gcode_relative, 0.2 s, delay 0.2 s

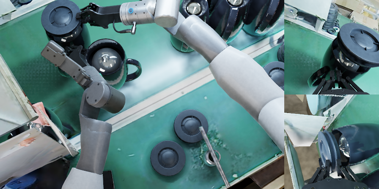R 686 -14 278, 55 72 -42, -26 -33 -91, 15. L 648 63 215, 87 11 -47, 30 -89 34, 5. Camera 197 61 1087, 25 -14 -96, -48 -88 0

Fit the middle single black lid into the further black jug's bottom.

T1 G91 G1 X0.0 Y0.0 Z-1.3 A0.0 B0.0 C0.0 S0.0
T2 G91 G1 X0.0 Y0.0 Z0.0 A0.0 B0.0 C0.0 S4.8
